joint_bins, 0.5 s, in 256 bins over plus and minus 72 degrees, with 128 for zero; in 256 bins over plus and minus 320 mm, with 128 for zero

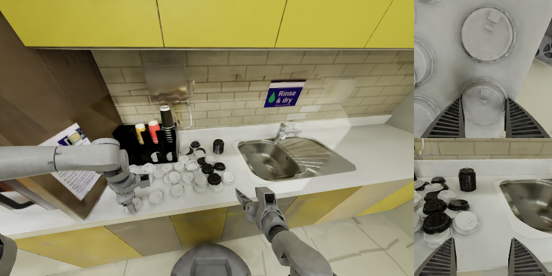R joints -110 -4 -12 -156 -5 -38 -7, 376 -166 107, 85 4 -53, 5 -100 0, 88. L joints -44 82 123 -134 -35 75 -24, 356 398 23, 5 18 -98, -90 -42 -12, 69. Base. Camera 57 25 648, 81 0 -58, 0 -100 0

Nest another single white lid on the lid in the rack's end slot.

128 128 128 128 128 128 128 189 107 133 139 121 152 133 95 137 128 128 128
